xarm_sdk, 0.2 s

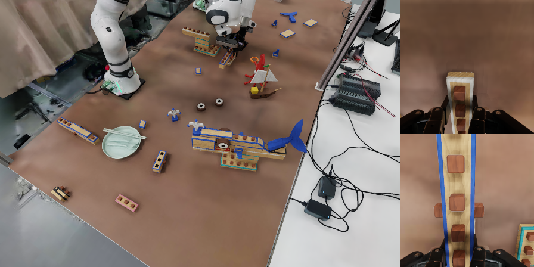R 432 -41 74, 0 18 -98, -100 -5 -1, 32. L 422 42 14, 0 -38 -93, 100 5 -2, 32. Camera 838 -1160 901, -28 50 -82, 88 48 -1
right.set_servo_cartesian([431.8, -41.3, 73.9, -179.4, 10.4, -86.9])
right.set_gripper_position(310)
left.set_servo_cartesian([422.3, 42.2, 14.4, -178.6, 22.0, 93.3])
left.set_gripper_position(306)

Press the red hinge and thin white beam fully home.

right.set_servo_cartesian([431.4, -42.5, 72.7, -179.2, 10.2, -86.8])
right.set_gripper_position(6)
left.set_servo_cartesian([422.2, 42.1, 14.4, -178.7, 22.0, 93.4])
left.set_gripper_position(0)
